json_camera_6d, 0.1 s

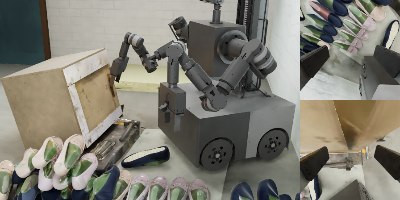R -220 -111 2156, -31 85 42, 31 -33 89, 86. L 90 98 1438, 0 95 33, -36 -30 88, 86. Camera 909, 0 -94 -34
{"right": {"position": [-0.220, -0.111, 2.156], "rotation": [-0.901, -0.404, 0.160, 0.306, -0.326, 0.895], "gripper": 0.086}, "left": {"position": [0.090, 0.098, 1.438], "rotation": [-0.934, 0.117, -0.337, -0.356, -0.304, 0.883], "gripper": 0.086}}

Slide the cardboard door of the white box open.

{"right": {"position": [-0.222, -0.111, 2.157], "rotation": [-0.901, -0.404, 0.160, 0.306, -0.326, 0.895], "gripper": 0.064}, "left": {"position": [0.091, 0.098, 1.438], "rotation": [-0.934, 0.117, -0.337, -0.356, -0.304, 0.883], "gripper": 0.086}}
